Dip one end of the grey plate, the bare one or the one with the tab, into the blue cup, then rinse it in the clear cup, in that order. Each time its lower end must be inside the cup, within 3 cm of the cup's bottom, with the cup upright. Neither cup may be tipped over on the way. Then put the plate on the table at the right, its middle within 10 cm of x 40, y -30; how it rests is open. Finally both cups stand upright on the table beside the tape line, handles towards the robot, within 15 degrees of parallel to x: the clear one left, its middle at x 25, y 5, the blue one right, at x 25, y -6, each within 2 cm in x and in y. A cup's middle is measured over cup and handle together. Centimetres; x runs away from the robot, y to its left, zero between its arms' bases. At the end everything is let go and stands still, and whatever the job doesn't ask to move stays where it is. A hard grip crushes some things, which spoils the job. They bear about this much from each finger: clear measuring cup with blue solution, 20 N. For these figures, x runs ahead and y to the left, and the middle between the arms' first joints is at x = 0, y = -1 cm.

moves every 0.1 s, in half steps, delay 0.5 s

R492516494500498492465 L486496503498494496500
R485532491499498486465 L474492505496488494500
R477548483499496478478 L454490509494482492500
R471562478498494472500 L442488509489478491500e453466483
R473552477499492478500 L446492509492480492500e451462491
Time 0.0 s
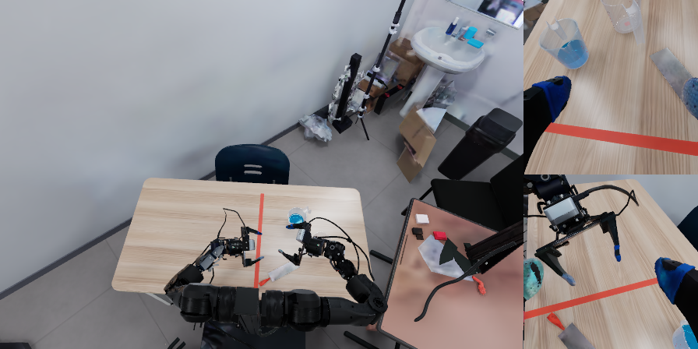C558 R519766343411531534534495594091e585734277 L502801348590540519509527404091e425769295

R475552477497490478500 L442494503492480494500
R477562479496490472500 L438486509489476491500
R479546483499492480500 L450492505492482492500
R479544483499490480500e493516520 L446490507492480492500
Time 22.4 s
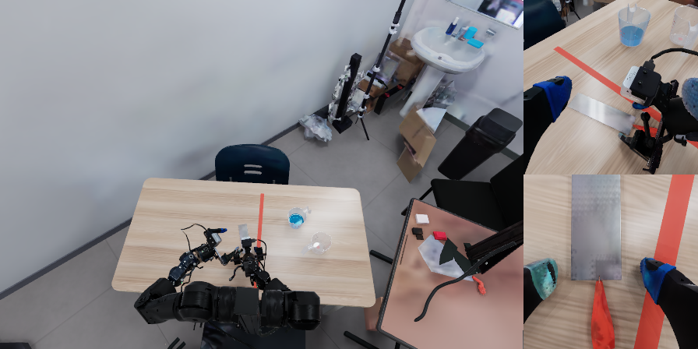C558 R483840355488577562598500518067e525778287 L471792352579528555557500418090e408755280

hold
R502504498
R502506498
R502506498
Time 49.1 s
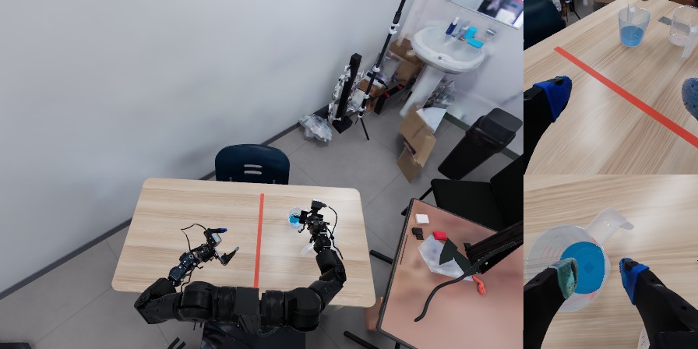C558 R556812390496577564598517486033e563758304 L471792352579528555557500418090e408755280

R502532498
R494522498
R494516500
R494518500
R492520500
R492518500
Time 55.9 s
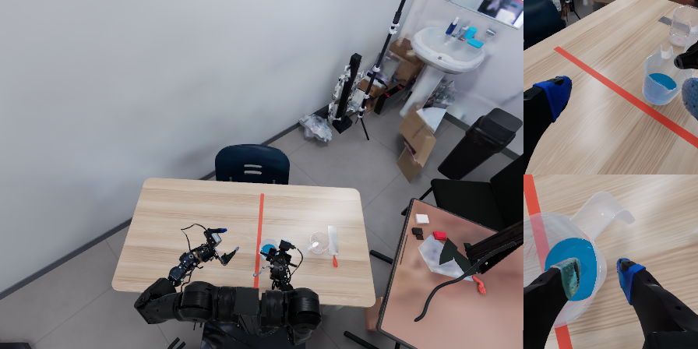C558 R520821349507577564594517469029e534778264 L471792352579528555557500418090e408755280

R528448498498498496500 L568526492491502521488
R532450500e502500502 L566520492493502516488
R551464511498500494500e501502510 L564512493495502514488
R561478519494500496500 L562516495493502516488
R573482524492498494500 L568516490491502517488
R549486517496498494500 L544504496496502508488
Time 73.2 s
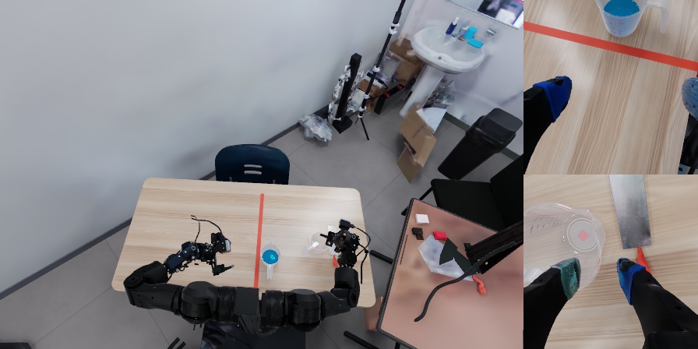C558 R581813355492596527594516471029e571759289 L468795335570570515520501402090e401736291

L498496504
L498496504
L498496504
L498496504
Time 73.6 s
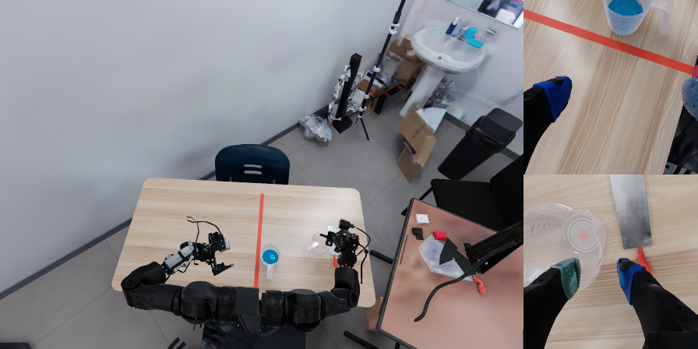C558 R581813355492596527594516471029e571759289 L467793335568571517526499403090e401734290

L498498504
hold
hold
hold
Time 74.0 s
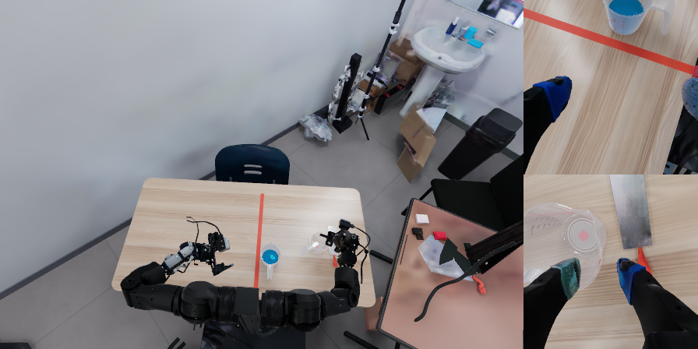C558 R581813355492596527594516471029e571759289 L467793335568571518526499403090e401734290

R498516502
R496528502
R494532500500498502500
R492522500
R494518500
R494518502
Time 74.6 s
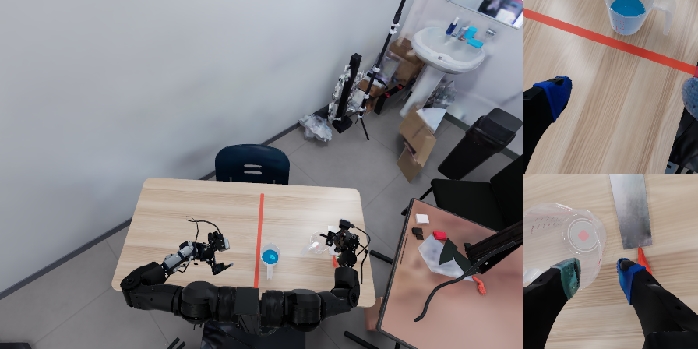C558 R581814356493596528594516470029e571759289 L467793336568571518526500403090e401734290

R494520500
R494518500
R494516500
R492518500
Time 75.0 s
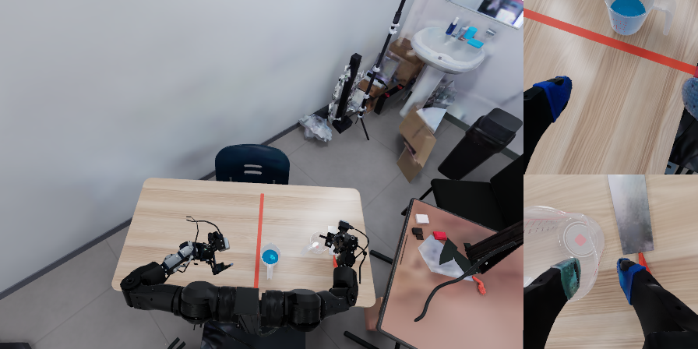C558 R581818356492595529594517470029e570760290 L467793336568571518526500403090e401734290

R494512500500498500494
R494506500498498500494
R496502500500498500488
R496502500500498500488
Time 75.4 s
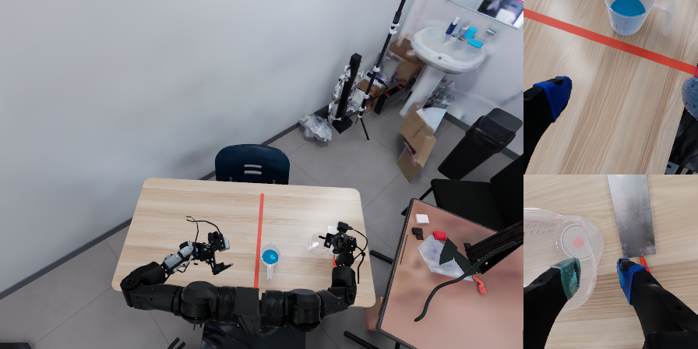C558 R580821356492596529594517470029e569761291 L467793336568571518526500403090e401734290

R496504498498498500489
R498502498500500500491
R498502498500500502493
R500502498500500500495
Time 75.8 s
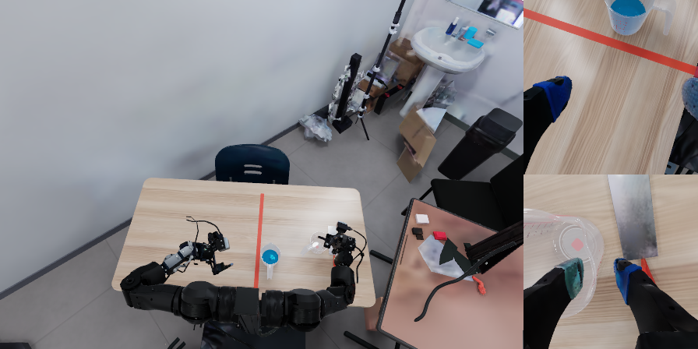C558 R580822356492596529594516471020e568761291 L467793336568571518526500403090e401734290

R500500500
hold
hold
R500500500500500500504
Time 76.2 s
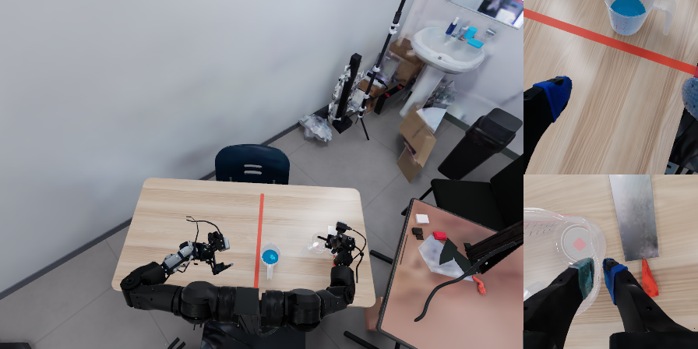C558 R580822356492596528594516471004e568761291 L467793336568571518526500403090e401734290

hold
R500500500
hold
R500486500
R500470498
R481460517500496500500
R464460534
R468472534504496500500
R456486534502492502500
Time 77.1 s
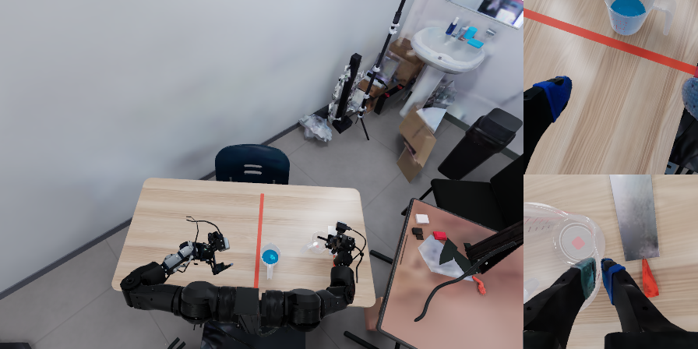C558 R579822356492596528594516471004e568761291 L467793336568571518526500403090e401734290

R448494537500492500500
R433492548502490502500
R452494533500492502500
R455496528500494500500
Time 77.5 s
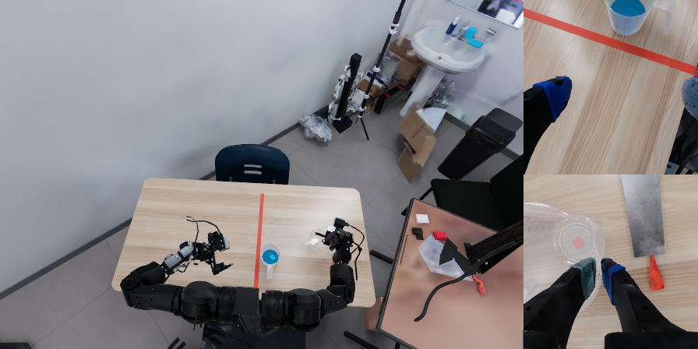C558 R574815360492595529595516473004e568761293 L467793336568571518526500403090e401734290

R448498531500492500500
R430496538500488502500
R449498527500492502500
R451496525500492500500
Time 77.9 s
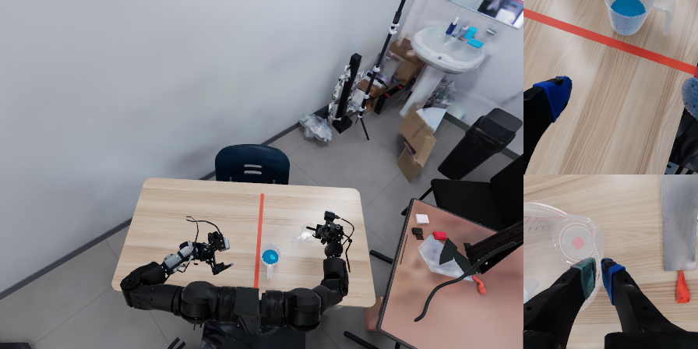C558 R564815367489595528596517478004e564762299 L467793336568571518526500403090e401734290

R443498525500490498500e482490529
R426496532500486500500e474488535
R451494523502490500500
R453494515502490500500
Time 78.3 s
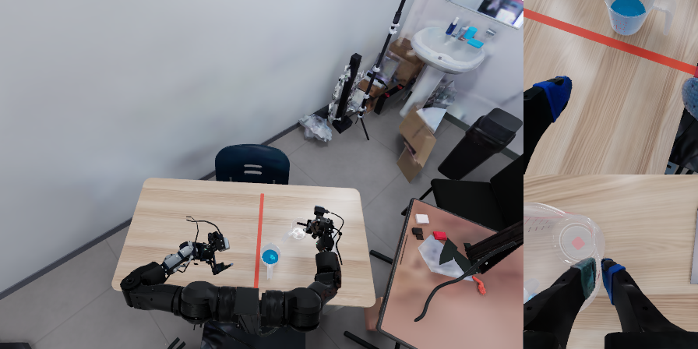C558 R554815372488595527597517484004e559762304 L467793336568571518526500403090e401734290

R441496511500486500500
R421494512500480502500
R445494511500486502500
R450496501500484500500
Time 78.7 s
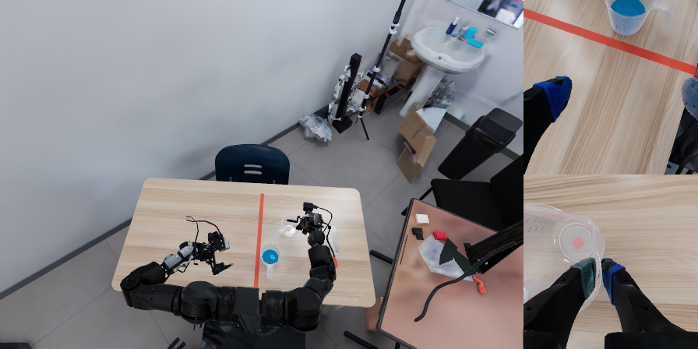C558 R543814376486596526598517490004e555761309 L467793336568571518526500403090e401734290

R442496495500480498500
R426496494500476500500
R421496486500472500500
R425496480502470500500
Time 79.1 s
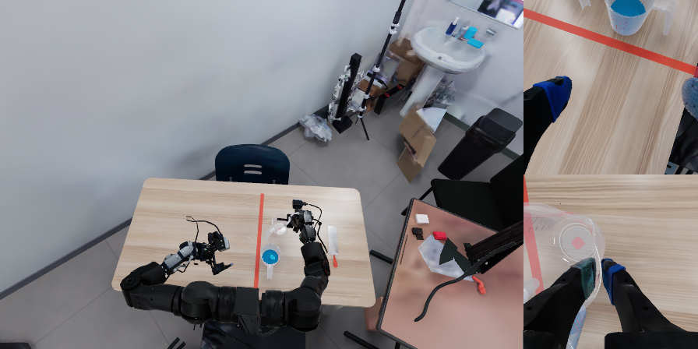C558 R531814378483595525598518499004e550761312 L467793336568571518526500403090e401734290

R433498478502472500500
R436502467498470500500e496502500
R436502461498468500500e498500500
R446500467500472498500
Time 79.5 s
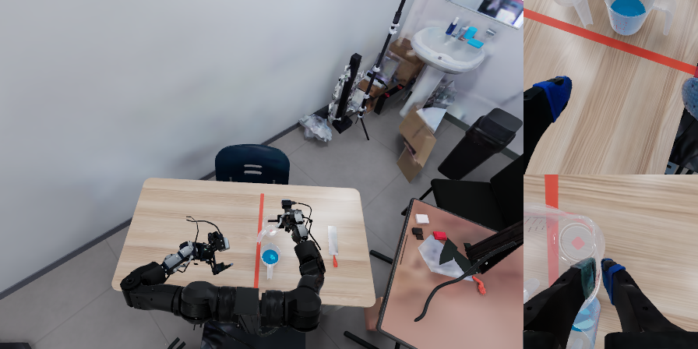C558 R520814376481596522598517512004e546761313 L467793336568571518526500403090e401734290

R450500465502472498500
R443502455500466500500
R449506455498470500500
R453508454500470500500
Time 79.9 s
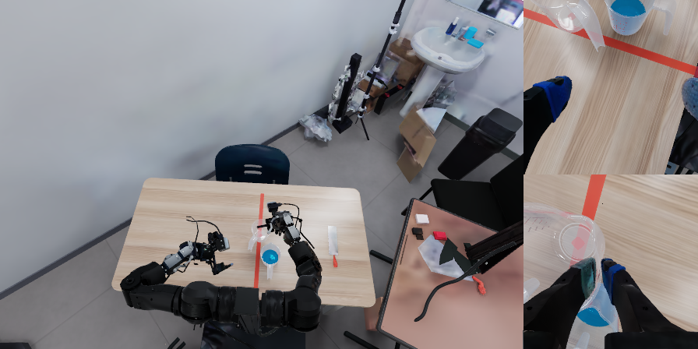C558 R507814370476596518593517532004e544762313 L467793336568571518526500403090e401734290

R455508452500470500500
R461508454498474500500e504498502
R472512463500478498500e508494504
R485516475502482498500
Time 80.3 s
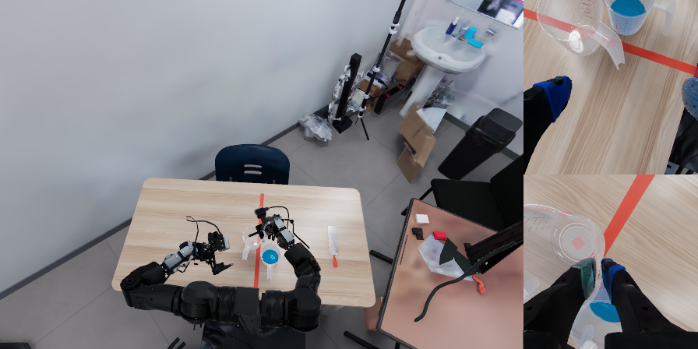C558 R498813363473595514585517549004e543764312 L467793336568571518526500403090e401734290

R493516482502486498500
R495510486500492500500
R502514492
R504516498
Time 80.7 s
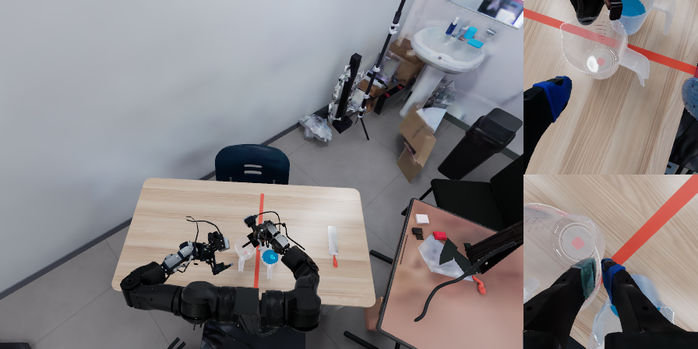C558 R489816354471595507575518564004e542765311 L467793336568571518526500403090e401734290

R508518498
R510518497
R510518499e508496504
R510518499500498498500e508494504
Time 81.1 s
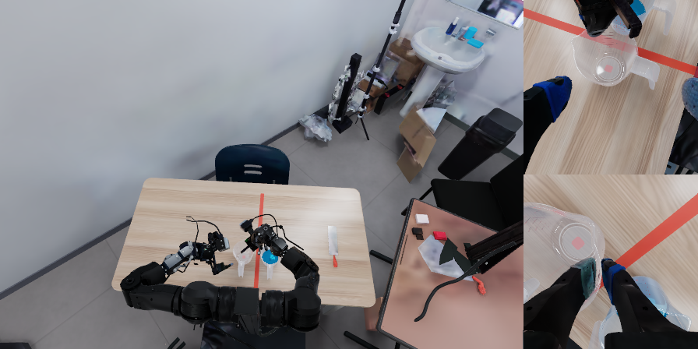C558 R488817352470595507571517568004e542765311 L467793336568571518526500403090e401734290

R510512499
R506504504
R504502504
R504502504
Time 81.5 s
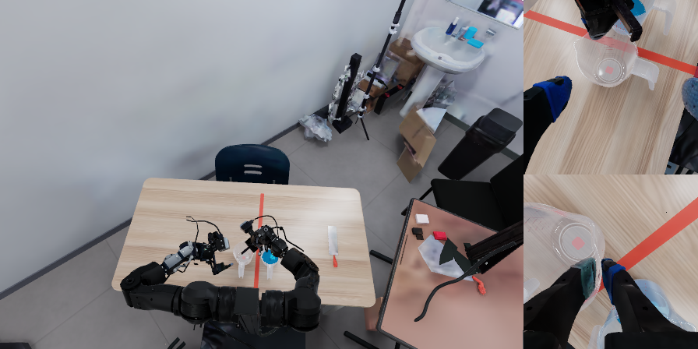C558 R488821351470595506571518568004e542765311 L467793336568571518526500403090e401734290

R504500504
R504500502
hold
hold
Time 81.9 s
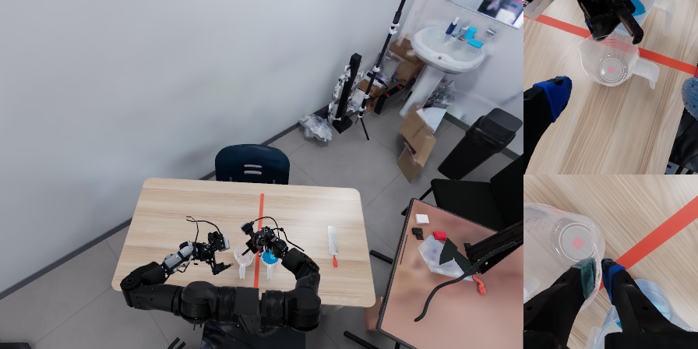C558 R489822351471595506571517569004e543765311 L467793336568571518526500403090e401734290

hold
hold
R500500500502500500526
R500500500502500500526
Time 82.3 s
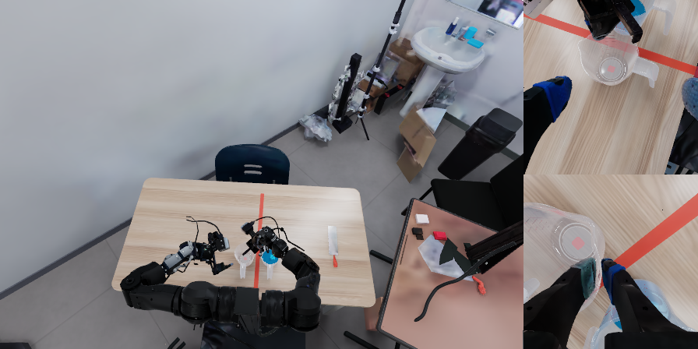C558 R490822351471596506571517569004e543765311 L467793336568571518526500403090e401734290

R500500500500500500517
hold
hold
hold
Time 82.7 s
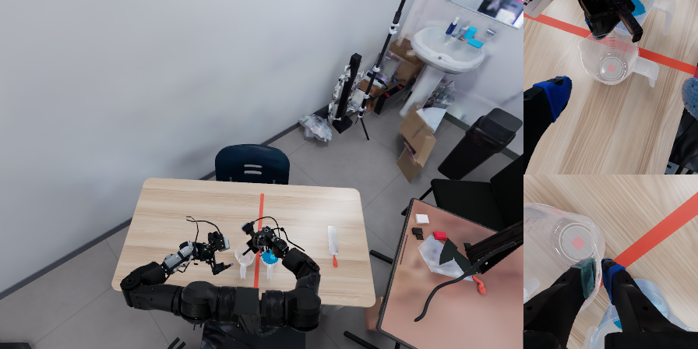C558 R490822351471596506571517569012e543765311 L467793336568571518526500403090e401734290

hold
R500498500
hold
R504462502
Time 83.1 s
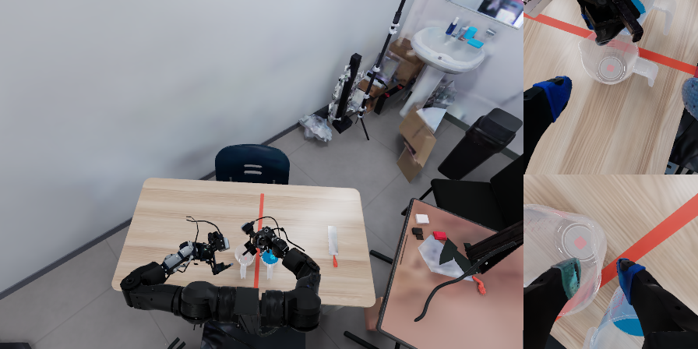C558 R490822351471595507570517569029e544764311 L467793336568571518526500403090e401734290

R510426505
R507404512504500502540
R505404512504502502540
R500442506502500502540e515472519
R500476508502500502528e511480513
R506498504502500498516
R502500500500500498505
hold
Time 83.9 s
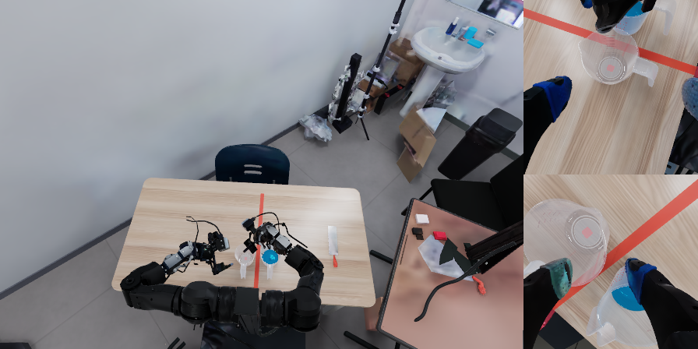C558 R491807351472596505570517569062e547761313 L467793336568571518526500403090e401734290

hold
hold
hold
hold
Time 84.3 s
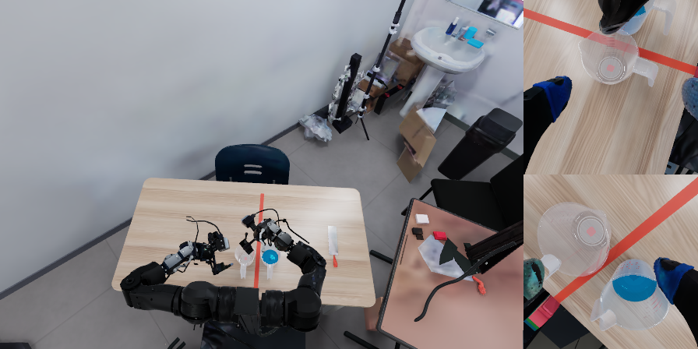C558 R491804352471596506570517569089e548759315 L467793336568571518526500403090e401734290

hold
hold
hold
hold
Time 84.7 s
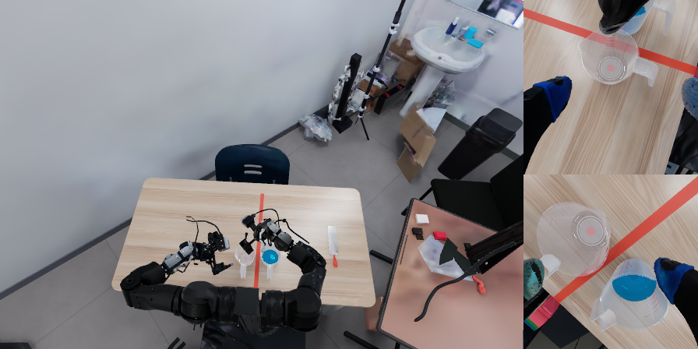C558 R491804352471596506570516569089e548759315 L467793336568571518526500403090e401734290

hold
hold
hold
hold
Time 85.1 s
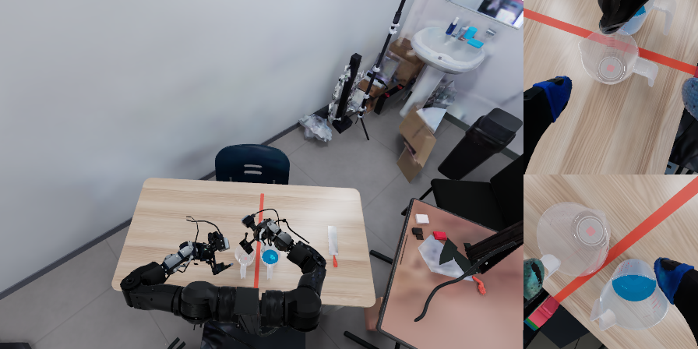C558 R491804352471596506570516569089e548758315 L467793336568571518526500403090e401734290

hold
hold
hold
hold
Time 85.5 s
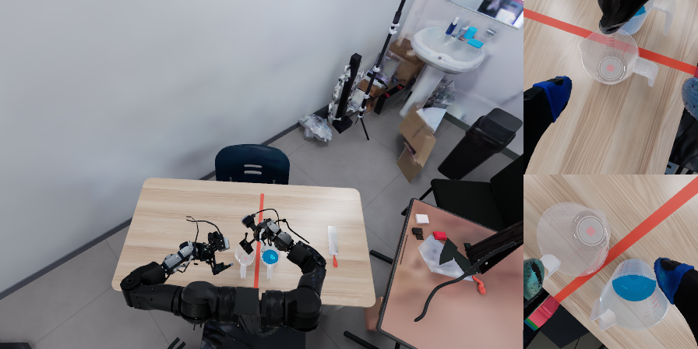C558 R491804352471596506570516569089e548758315 L467793336568571518526500403090e401734290

done
